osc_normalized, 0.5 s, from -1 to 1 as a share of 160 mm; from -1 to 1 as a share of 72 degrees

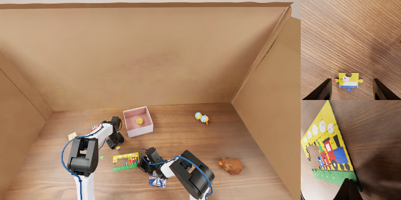R 259 32 14, 26 68 -68, -27 -63 -73, 2. L 393 178 24, 0 0 -100, 59 -81 0, 45. Camera -47 -32 909, 70 -3 -72, -6 -100 -1

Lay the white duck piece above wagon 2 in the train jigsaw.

[0.000, 0.000, 0.000, 0.000, 0.000, 0.000, 0.94, -0.004, 0.001, -0.015, -0.002, 0.003, -0.006, 0.03]
